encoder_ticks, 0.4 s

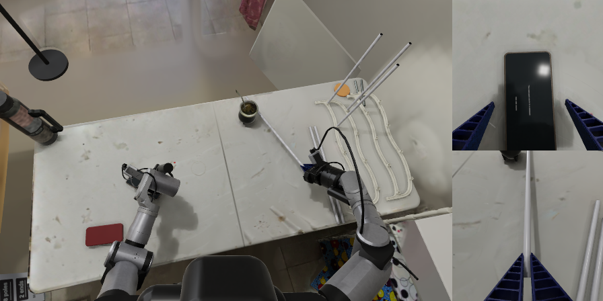R joints -54 -64 76 -46 25 -35 9, 516 -403 90, 57 37 -73, 54 -84 0, 11. L joints -35 13 -11 -72 -10 87 10, 453 291 36, 25 43 -87, 88 -48 1, 103. Camera 153 4 1216, 36 -6 -93, -1 -100 5
1435,1315,2917,1524,2337,1653,2151,11,1649,2195,1921,1234,1937,3043,2164,103

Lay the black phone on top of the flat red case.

1435,1315,2917,1524,2337,1653,2151,0,1636,2219,1878,1270,1975,3026,2125,103
